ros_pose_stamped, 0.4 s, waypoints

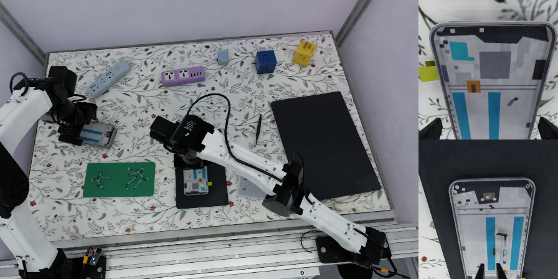R 272 36 48, 1 2 -100, -1 -100 -2, 11. L 414 376 32, -1 0 -100, 96 -29 -1, 92. Camera 62 1 790, 36 -2 -93, -8 -100 0
right_pose: {position: {x: 0.2722, y: 0.0356, z: 0.0479}, orientation: {x: -1.000, y: 0.004, z: -0.006, w: 0.012}}
right_gripper: {position: 0.0111}
left_pose: {position: {x: 0.4144, y: 0.3758, z: 0.0315}, orientation: {x: -0.803, y: -0.596, z: 0.004, w: 0.005}}
left_gripper: {position: 0.0925}

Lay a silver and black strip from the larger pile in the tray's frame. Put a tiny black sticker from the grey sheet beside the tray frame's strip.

right_pose: {position: {x: 0.2613, y: 0.0301, z: 0.0459}, orientation: {x: -1.000, y: 0.001, z: 0.006, w: -0.009}}
right_gripper: {position: 0.0904}
left_gripper: {position: 0.0937}
